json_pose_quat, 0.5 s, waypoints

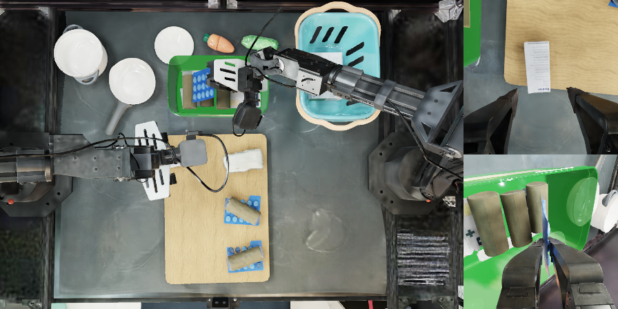R 209 23 97, 0 65 -76, 0 76 65, 3. L 31 116 115, 3 -20 -98, -98 -18 1, 56. Camera 16 -9 868, 4 -2 -100, 0 -100 2
{"right": {"position": [0.209, 0.023, 0.097], "rotation": [0.000, -0.001, 0.938, 0.346], "gripper": 0.003}, "left": {"position": [0.031, 0.116, 0.115], "rotation": [0.067, 0.766, -0.635, 0.074], "gripper": 0.056}}

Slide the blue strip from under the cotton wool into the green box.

{"right": {"position": [0.209, 0.025, 0.101], "rotation": [0.004, -0.005, 0.934, 0.358], "gripper": 0.000}, "left": {"rotation": [0.066, 0.766, -0.636, 0.074]}}
